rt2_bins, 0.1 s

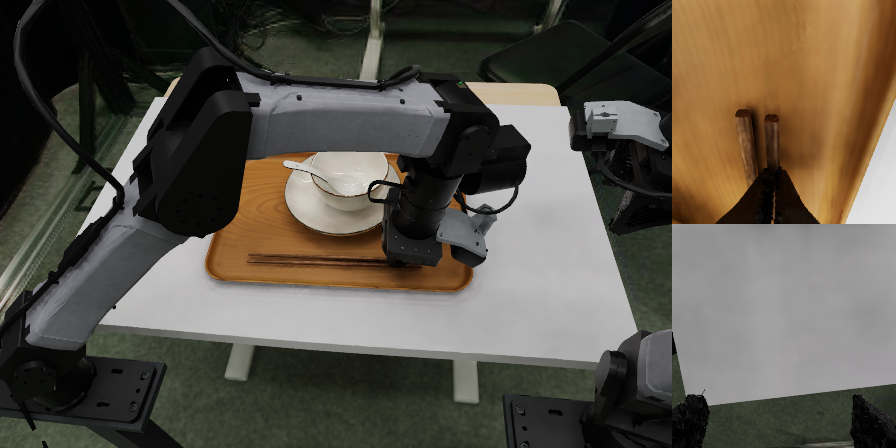R 215 -316 149, 3 27 -96, 99 -13 -1, 70. L 206 -76 21, 0 20 -98, -100 -4 -1, 5. Camera -167 -67 560, 62 12 -78, 11 -99 -6

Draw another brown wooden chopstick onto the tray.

0 128 128 128 128 128 128 64 128 128 128 128 128 128 255
